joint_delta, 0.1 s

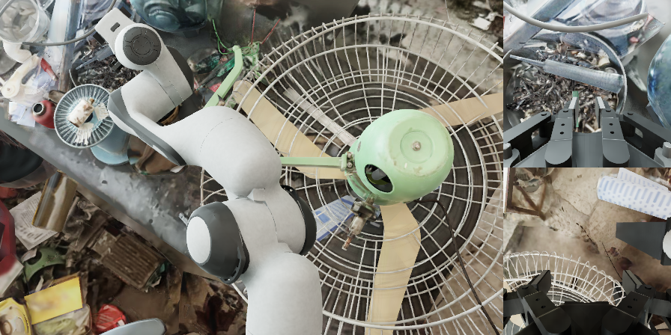R joints 0 -40 1 -153 0 113 45, 336 -304 318, 1 -1 -100, -100 -1 -1, 85. L joints -4 72 47 -65 -46 153 -53, 778 717 104, 38 44 -81, 75 -66 -1, 22. Camera 260 234 1140, 21 16 -96, 5 -99 -15

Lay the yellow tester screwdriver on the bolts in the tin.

L451400464370487514619499
